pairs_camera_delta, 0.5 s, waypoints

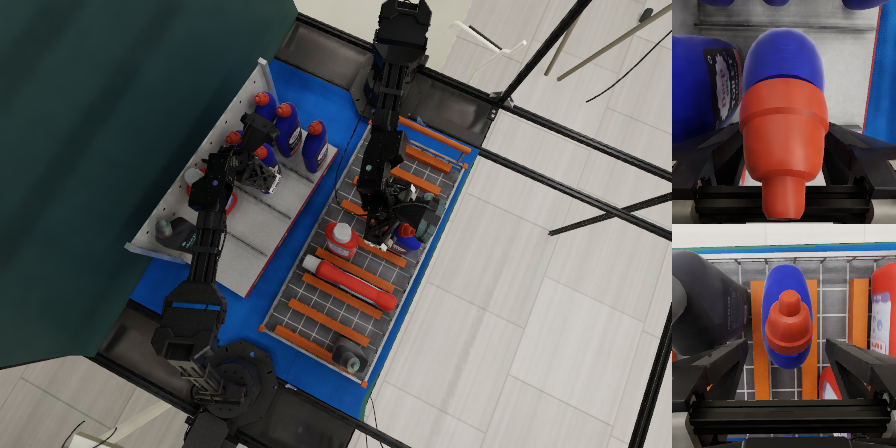R 139 8 826, 36 39 85, -46 86 -20, 62. L -197 -129 916, 13 -3 99, 87 48 -10, 43. Camera 1029, 0 -21 -98

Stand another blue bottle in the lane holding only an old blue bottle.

R: position x=+4 y=+9 z=+23 rotation rx=+1.0 ry=+0.1 rz=-0.2 grip=+1 | L: position x=+0 y=+1 z=+1 rotation rx=+0.0 ry=+0.1 rz=+0.2 grip=-43
